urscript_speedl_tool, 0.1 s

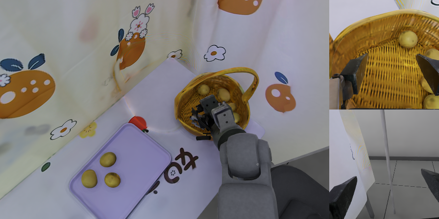R 517 551 504, -85 28 45, 48 1 88, 88. L 123 645 303, -16 67 72, 91 -19 37, 66. Camera 753, -1 91 41, 100 1 0

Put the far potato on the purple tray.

speedl(in_tool([0.000, 0.000, 0.000, 0.00, 0.00, 0.00]), a=5) # right
rq_move(0) # right
speedl(in_tool([0.009, 0.124, 0.117, -0.04, -0.01, 0.01]), a=5) # left
rq_move(63) # left
